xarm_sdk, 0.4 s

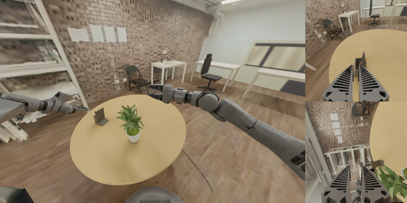R 589 44 393, 59 80 -14, -20 -3 -98, 40. L 633 549 202, 71 -29 -64, -47 -87 -12, 17. Base. Camera 49 27 657, 84 -1 -54, 0 -100 1
right.set_servo_cartesian([588.9, 43.9, 393.0, -98.3, 8.4, -37.5])
right.set_gripper_position(280)
left.set_servo_cartesian([632.8, 548.8, 201.9, -169.4, -49.1, -36.3])
left.set_gripper_position(123)
base.move(0.0, 0.0, 0.0)

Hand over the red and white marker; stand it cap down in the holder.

right.set_servo_cartesian([588.7, 44.1, 393.0, -98.3, 8.5, -37.4])
right.set_gripper_position(284)
left.set_servo_cartesian([616.1, 554.8, 213.3, -169.7, -48.2, -36.3])
left.set_gripper_position(134)
